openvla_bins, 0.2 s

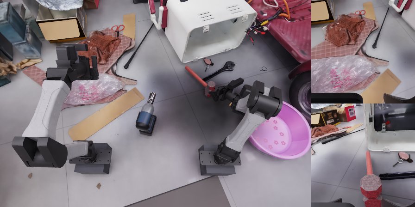R 361 -77 1054, -54 -59 60, 84 -40 36, 74. L -310 -135 815, 2 -36 93, 100 2 -2, 74. Camera 1013, 1 -46 -89

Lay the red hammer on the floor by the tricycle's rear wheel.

125 127 139 125 131 126 255 128 128 128 128 128 128 254
